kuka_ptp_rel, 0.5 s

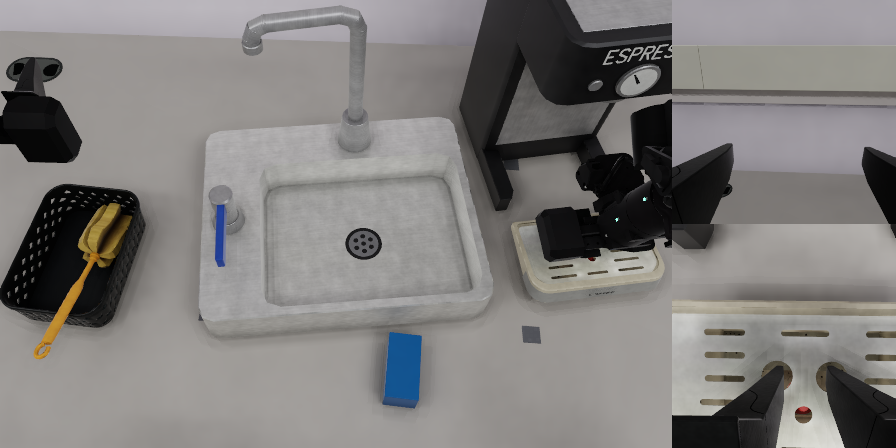R joints -3 114 60 -22 -4 -12, 381 -328 47, 27 6 -96, 17 -99 -1, 28. L joints 0 59 29 33 0 -1, 375 329 339, 100 2 -1, 2 -100 -2, 80. Camera -4 -6 710, 52 2 -85, 4 -100 0

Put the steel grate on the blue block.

R: PTP_REL {A1 0.19, A2 0.00, A3 0.14, A4 -0.31, A5 0.48, A6 -0.07}
R: GRIP(6.0)
L: PTP_REL {A1 -0.04, A2 0.08, A3 0.00, A4 0.13, A5 0.00, A6 0.00}
L: GRIP(49.7)
